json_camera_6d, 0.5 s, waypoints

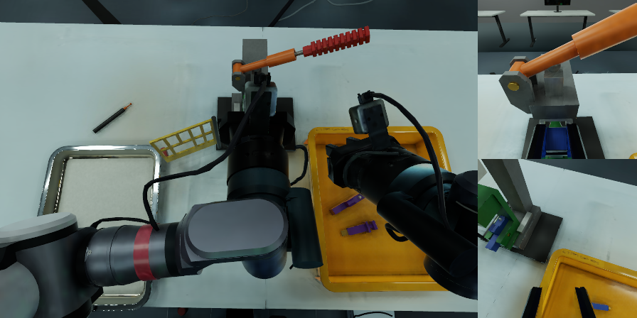R 190 -21 482, -22 -40 89, 94 -32 9, 31. L 29 -94 464, 1 -81 59, 100 1 0, 20. Camera 612, 1 -29 -96
{"right": {"position": [0.190, -0.021, 0.482], "rotation": [-0.244, -0.860, -0.449, 0.944, -0.317, 0.094], "gripper": 0.031}, "left": {"position": [0.029, -0.094, 0.464], "rotation": [0.009, -0.593, -0.805, 1.000, 0.013, 0.002], "gripper": 0.020}}

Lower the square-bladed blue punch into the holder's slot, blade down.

{"right": {"position": [0.190, -0.021, 0.482], "rotation": [-0.244, -0.860, -0.449, 0.944, -0.317, 0.094], "gripper": 0.032}, "left": {"position": [0.029, -0.087, 0.485], "rotation": [0.012, -0.593, -0.805, 1.000, 0.013, 0.005], "gripper": 0.000}}
